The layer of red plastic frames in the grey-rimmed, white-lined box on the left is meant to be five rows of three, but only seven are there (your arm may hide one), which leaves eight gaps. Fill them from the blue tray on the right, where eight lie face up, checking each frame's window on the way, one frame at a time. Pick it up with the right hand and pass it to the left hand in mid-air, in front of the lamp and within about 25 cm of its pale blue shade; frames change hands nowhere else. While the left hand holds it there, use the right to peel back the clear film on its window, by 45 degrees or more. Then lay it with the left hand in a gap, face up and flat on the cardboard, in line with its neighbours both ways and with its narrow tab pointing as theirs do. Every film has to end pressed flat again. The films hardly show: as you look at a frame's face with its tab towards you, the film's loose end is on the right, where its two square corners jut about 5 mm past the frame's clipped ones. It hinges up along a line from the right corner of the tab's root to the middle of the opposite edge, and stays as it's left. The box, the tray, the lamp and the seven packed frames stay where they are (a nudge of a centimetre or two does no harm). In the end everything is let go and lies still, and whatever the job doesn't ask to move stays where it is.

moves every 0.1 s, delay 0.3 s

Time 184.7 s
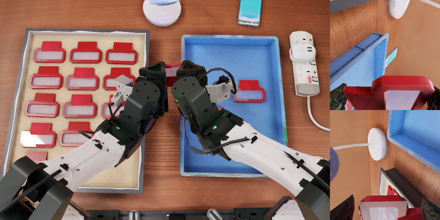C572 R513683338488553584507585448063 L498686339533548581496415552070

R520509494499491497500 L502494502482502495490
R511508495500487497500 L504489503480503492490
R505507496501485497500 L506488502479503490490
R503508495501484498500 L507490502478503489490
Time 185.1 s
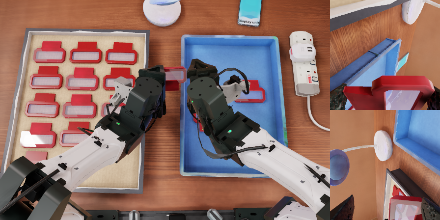C572 R519679337485550585506586450064 L496691338530560574501422563070

R503506494501483498500 L507495501476503490490
R503505493501483498500 L507500500473504491490
R501503493502482498500 L507502500473504491490
R500503492502482498500 L507500501474503490490
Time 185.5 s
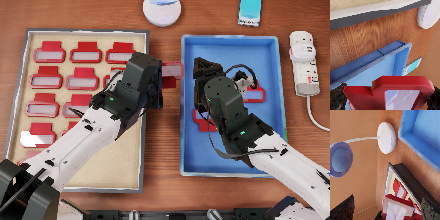C572 R520677337473547584511588454064 L494687339531575558499439579070

R500504492501482498500 L507500501474503490490
R500504492502482499500 L507501500473503491490
R497506493502482499500 L507501500474503491490
R493508494502482499500 L508501500475504491490
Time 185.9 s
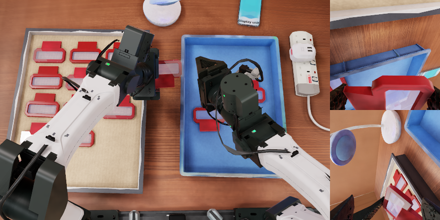C572 R520675337461545581517589459064 L493688339534588533499465594070

R490511494502482499500 L508501499475503491490
R490515496501484499500 L508501500477503492490
R492518497499487498500 L508501500483502492490
R496517497498491498500 L510502499487502493490
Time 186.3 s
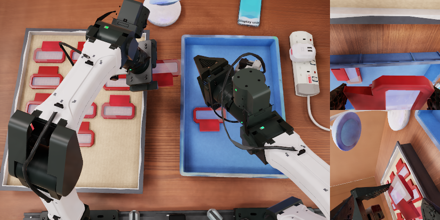C572 R518672337448540575522592466064 L492688339537593506500493600070

R498513499499493498500 L510501496488503494490
R501511500499496499500 L512502495490503494490
R502511502499497499500 L513504494493502495490
R503509502 L512504493495501496490
